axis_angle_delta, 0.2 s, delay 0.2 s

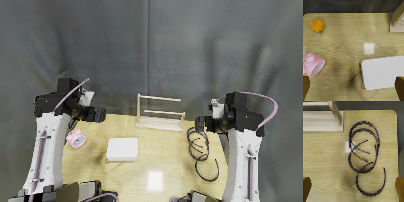R 274 -276 302, 47 0 -88, -1 -100 -1, 94. L 277 273 308, 49 0 -87, 0 -100 0, 94. Camera -71 -19 808, 68 3 -73, 8 -100 3

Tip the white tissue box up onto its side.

right position: -0.4 6.4 -4.8; rotation: 0.17 -0.25 0.95 18.7; gripper: 6.7
left position: -1.1 0.1 -4.9; rotation: -0.40 -0.41 -0.82 11.7; gripper: 6.7
